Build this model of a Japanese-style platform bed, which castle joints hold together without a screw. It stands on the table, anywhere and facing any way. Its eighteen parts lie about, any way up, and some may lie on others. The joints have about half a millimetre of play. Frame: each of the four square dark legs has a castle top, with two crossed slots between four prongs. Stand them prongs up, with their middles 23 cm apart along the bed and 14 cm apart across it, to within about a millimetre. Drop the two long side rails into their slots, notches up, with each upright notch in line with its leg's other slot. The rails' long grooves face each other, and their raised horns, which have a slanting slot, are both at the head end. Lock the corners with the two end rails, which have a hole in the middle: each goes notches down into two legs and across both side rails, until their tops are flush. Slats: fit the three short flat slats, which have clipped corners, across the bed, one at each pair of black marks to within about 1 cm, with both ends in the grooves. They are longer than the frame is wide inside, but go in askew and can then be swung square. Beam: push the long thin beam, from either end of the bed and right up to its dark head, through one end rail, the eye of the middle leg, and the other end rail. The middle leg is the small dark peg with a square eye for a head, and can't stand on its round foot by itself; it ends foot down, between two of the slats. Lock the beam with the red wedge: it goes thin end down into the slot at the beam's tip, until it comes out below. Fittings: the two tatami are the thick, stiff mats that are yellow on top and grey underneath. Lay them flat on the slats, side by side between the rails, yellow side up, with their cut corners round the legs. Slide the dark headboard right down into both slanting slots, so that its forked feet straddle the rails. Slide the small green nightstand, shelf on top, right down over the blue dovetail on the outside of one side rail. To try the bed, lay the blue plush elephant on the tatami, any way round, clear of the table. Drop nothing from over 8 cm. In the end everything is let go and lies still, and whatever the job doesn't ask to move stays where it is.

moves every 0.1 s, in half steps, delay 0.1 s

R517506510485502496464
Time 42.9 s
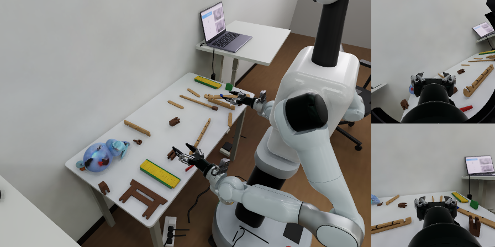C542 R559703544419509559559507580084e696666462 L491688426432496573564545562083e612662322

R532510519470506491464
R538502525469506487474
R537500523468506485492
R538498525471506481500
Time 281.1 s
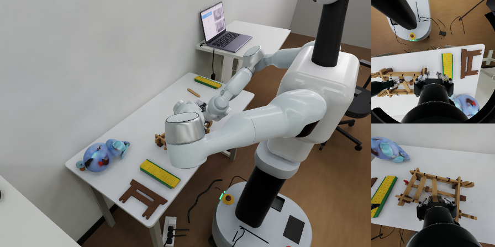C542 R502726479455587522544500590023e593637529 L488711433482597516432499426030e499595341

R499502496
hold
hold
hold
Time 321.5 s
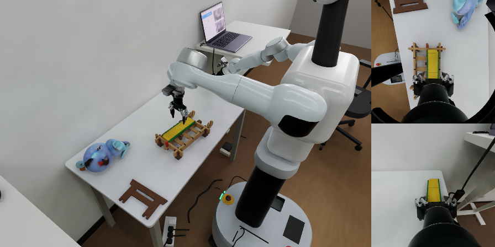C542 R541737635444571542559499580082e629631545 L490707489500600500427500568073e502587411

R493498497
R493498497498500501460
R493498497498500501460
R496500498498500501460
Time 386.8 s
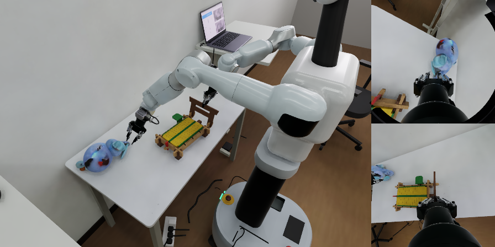C542 R524705512465594499565525572008e632617549 L425718459451586488417458535026e505591419

hold
R502502499
R501504497
R501506497
R499506498
R499508498
R501510497
R499512496
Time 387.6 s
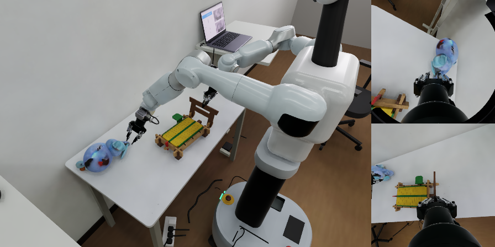C542 R524705512465594500565525572008e632618549 L425718459451586488417458535026e505591419

R498514497
R498516497
R499514496
R501510497
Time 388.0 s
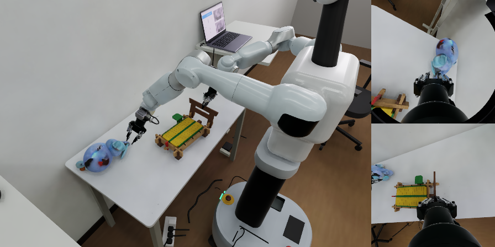C542 R523707512465593500565525572008e631618548 L425718459451586488417458535026e505591419

R501506497e501512497
R501506497e501512497
R501506497
R501504497
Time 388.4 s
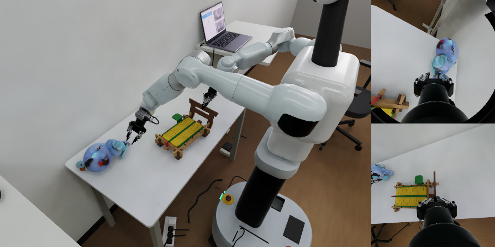C542 R523707512464593500565525572008e632620548 L425718459451586488417458535026e505591419

R501504497
R501504497
R501504497
R501504497500500500514
R501504497500500500513
R501504497500500500511
hold
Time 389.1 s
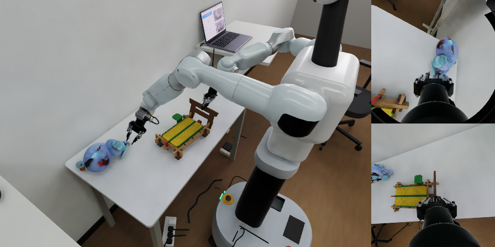C542 R524708512465594500565525572018e632620548 L425718459451586488417458535026e505591419

hold
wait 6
R503486501 L491518497
R507470500 L479534495
R508460502 L480538492
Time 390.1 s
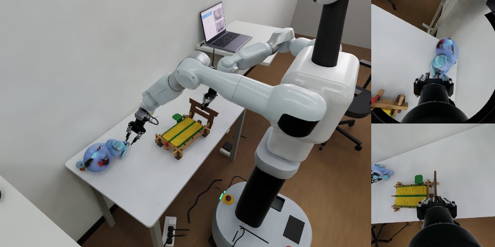C542 R524707511465594500565525572020e632620548 L424720459451586488417458535026e505593419

R508458504 L482530495
R511458505 L484524498
R509460503 L486524500e494540492
R505474504 L492516503e495530489
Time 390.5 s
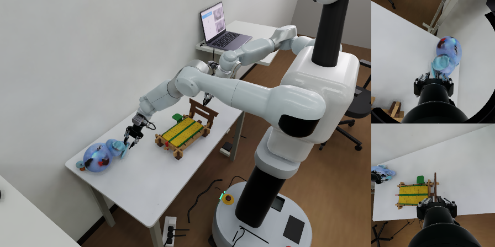C542 R526699511465594500565525572020e634617549 L420726457451586488417458536026e504600419

R502478503e506506498 L497512502
R504480502e504508499 L497508502
R502482499 L496508501
R503486501 L498508501
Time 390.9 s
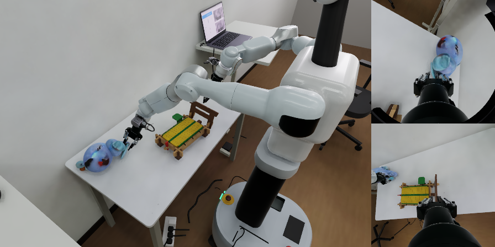C542 R526695512464593500565525572020e635617549 L419728457451586488416458535026e504604418

R501484502 L498506501
R501482502 L498506501
R502482503 L497508502e497516492
R502486503 L497506502e496516491
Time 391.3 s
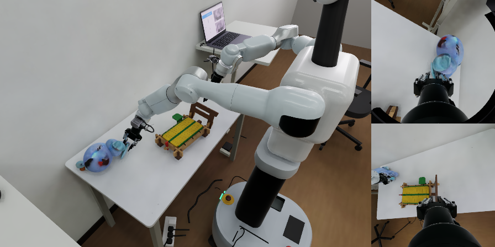C542 R526692511465593500565525572020e635616549 L418729457451586488416458535026e504605418

R502492503 L501504502
hold
L501500502500500500473
L501500502500500500473
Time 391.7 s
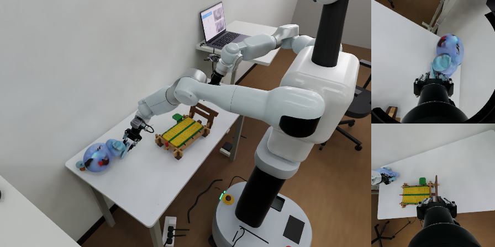C542 R526691512464593500565525572020e635616549 L418730457451586488417458535021e503607416

L501500502500500500484
L501500502500500500495
L501500502500500500495
L500500500500500500495
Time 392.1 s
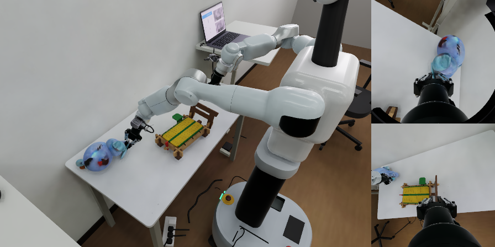C542 R526691512464593500565525572020e636615549 L418730457451586488416458535006e503606416

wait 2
L500500500
hold
R516482520 L506466498
R533464543 L511432495
R542466563501502502540 L507430496510492501495
R546480568501502502540 L511454495520486501495
R548490564500502500530 L519476489521486498495
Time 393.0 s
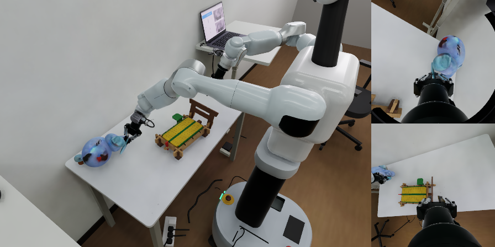C542 R532686519465593499564525573040e645612549 L419719456451587490416456530005e501596412

R548488564500504500510 L522478493519486499495
R548488564 L518474495518484502495
R547488563 L521476495517484500495
R548490564 L523474494517480500495
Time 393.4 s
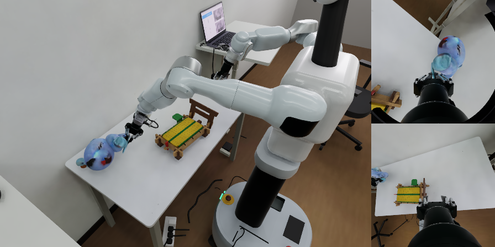C542 R542684530465594499564525573059e657609548 L422715454451587496413452514005e498589402

R550490567 L523470494517476500495e500464476
R541492557 L519476497514482500495e504462492
R522494536 L514470493512480504495
R504498514 L521466488512472504495
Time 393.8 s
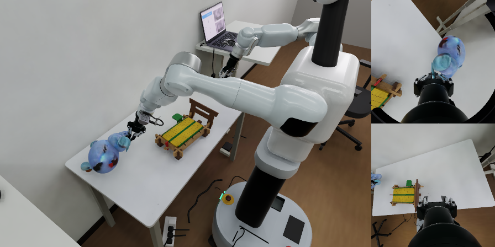C542 R550682540465594499565525572059e667607545 L426710453451587498413451495005e497583397

R499500506 L517478493507482500495e507472500
R499500503 L514480500507484500495e512466518
L510476493505480504495
L511474491504480502495
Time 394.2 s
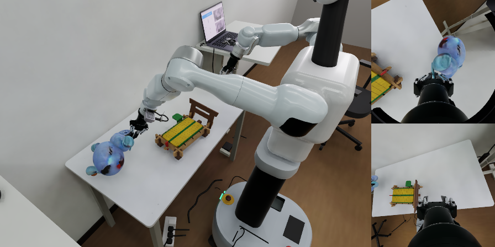C542 R550682541465594499565525572059e667607545 L429705452450587496416451477005e498579397

L511486498503488501495e512476518
L506488498503490501495e515474526
L504486495499490503495
L503484493499488503495
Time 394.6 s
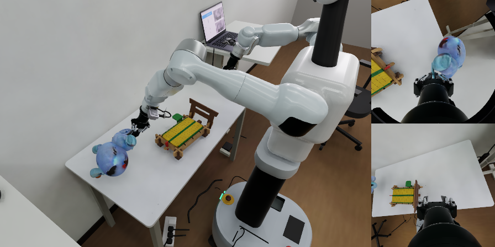C542 R550682541465593499565525572059e667607545 L431702451451587492419451468005e500575399

L507486496500488500495
L509486499503488501495e513482520
L506486501501490502495e516480523
L499490498
